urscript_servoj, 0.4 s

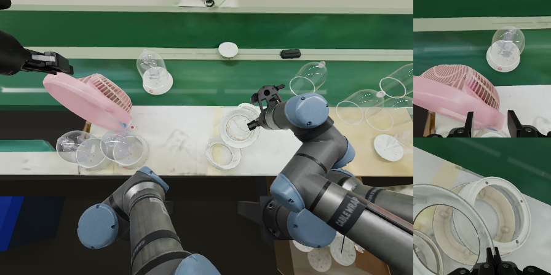R joints -43 -62 -145 -47 78 20, 358 -202 146, 34 5 -94, 40 -91 9, 3. L joints -45 -53 -111 -86 69 42, 376 361 413, 48 -2 -88, -2 -100 1, 40. Camera 77 2 758, 33 -1 -94, 0 -100 1
servoj([-0.7540, -1.0768, -2.5237, -0.8272, 1.3602, 0.3515]) # right
rq_move(246) # right
servoj([-0.7783, -0.9315, -1.9431, -1.4923, 1.2123, 0.7414]) # left
rq_move(137) # left

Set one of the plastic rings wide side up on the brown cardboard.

servoj([-0.7553, -0.9740, -2.3618, -1.0930, 1.3617, 0.3506]) # right
rq_move(254) # right
rq_move(139) # left
